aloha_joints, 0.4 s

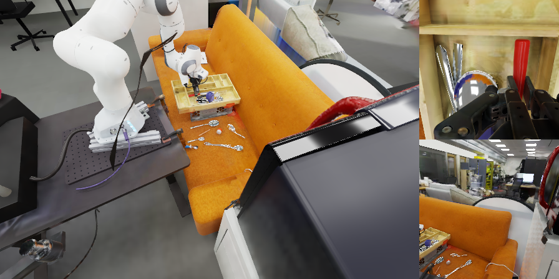R joints 36 63 -2 -108 13 170 32, 461 299 159, -2 1 -100, 19 98 1, 13. Camera 78 -663 1038, 27 52 -81, 89 -46 0
[0.624, 1.105, -0.031, -1.879, 0.222, 2.965, 0.550, 0.14]

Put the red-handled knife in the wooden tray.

[0.641, 1.170, -0.050, -1.818, 0.213, 2.979, 0.554, 0.03]
